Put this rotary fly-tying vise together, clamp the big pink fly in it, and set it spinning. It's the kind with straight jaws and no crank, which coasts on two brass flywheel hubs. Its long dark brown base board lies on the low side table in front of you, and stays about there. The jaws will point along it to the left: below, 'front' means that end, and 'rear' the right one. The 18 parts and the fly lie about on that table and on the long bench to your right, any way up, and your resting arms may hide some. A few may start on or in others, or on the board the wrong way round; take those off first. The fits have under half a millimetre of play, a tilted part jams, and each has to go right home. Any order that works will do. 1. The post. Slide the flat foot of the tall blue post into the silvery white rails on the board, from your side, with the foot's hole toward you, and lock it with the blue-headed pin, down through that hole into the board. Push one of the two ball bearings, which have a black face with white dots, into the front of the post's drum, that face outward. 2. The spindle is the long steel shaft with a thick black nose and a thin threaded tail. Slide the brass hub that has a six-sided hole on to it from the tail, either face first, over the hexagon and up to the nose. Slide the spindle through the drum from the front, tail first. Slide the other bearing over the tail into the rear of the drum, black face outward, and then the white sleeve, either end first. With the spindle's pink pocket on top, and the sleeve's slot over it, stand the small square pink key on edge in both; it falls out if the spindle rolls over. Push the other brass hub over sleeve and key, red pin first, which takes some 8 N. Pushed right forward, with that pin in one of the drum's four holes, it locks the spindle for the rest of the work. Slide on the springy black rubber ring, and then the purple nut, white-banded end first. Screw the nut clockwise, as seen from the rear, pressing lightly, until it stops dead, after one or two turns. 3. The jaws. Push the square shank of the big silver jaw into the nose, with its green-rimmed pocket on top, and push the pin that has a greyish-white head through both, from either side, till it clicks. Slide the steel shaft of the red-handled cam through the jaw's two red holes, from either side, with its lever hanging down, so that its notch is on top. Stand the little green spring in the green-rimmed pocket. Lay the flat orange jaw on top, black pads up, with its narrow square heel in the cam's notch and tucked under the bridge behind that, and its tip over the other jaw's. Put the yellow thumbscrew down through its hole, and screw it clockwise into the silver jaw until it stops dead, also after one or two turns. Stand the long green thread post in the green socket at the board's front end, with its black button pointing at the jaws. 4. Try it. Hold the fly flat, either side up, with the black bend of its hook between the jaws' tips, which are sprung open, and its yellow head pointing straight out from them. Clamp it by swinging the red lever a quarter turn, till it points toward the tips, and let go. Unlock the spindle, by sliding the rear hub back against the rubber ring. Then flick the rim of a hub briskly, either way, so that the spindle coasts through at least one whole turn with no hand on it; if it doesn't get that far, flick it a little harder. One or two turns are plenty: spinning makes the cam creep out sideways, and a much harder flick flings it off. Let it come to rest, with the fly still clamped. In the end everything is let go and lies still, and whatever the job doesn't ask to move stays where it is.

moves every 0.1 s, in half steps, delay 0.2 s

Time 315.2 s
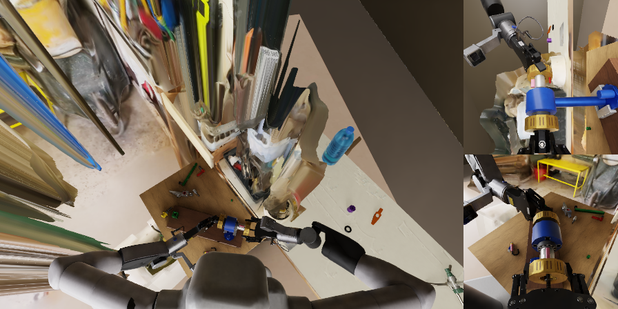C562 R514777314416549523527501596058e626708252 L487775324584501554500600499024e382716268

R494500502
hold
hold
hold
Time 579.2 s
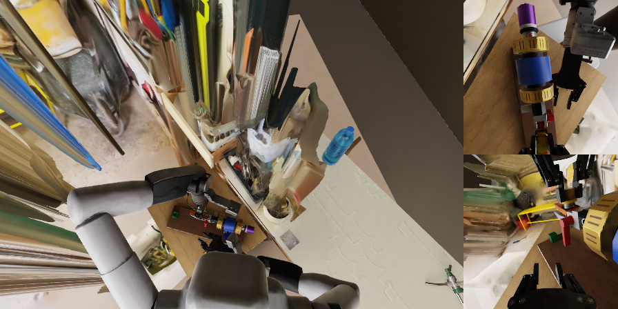C562 R469793309415513551552533579027e596754253 L472771326497599487461487409019e414661300

L498500500500520498490
hold
hold
hold
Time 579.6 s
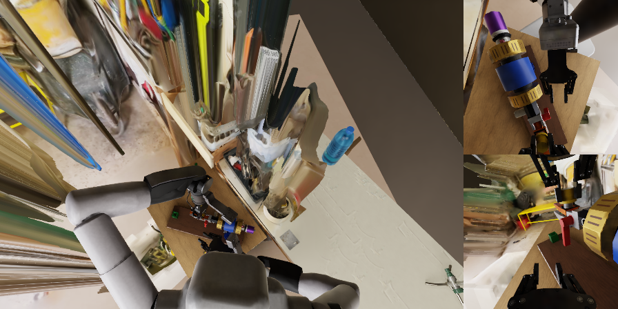C562 R469793309415513551552533579028e596754253 L472771326497599487443488419020e411664300

L498500502500516498490
L498500500500532496490
L498500500500536496490
L498500500500536496490
L498500500498536496490e488516501
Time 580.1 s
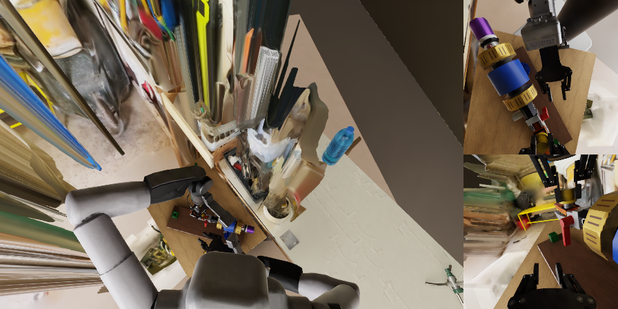C562 R469793309415513551552533579028e596754253 L472771326497599488431489428020e411664300

L498500500498536496490e488518501
L498500502498534494490
L498500502500534494490
L498500502500536494490
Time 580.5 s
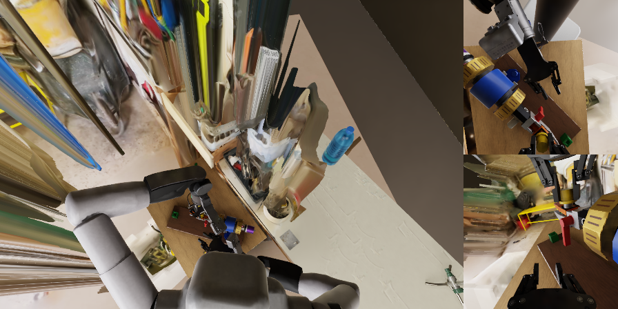C562 R469793309415513551552533579028e596754253 L471771326497599487414491450020e410666300

L498500502500536496490
L498500502500534496490
L498500502500536496490
L498500504500536494490
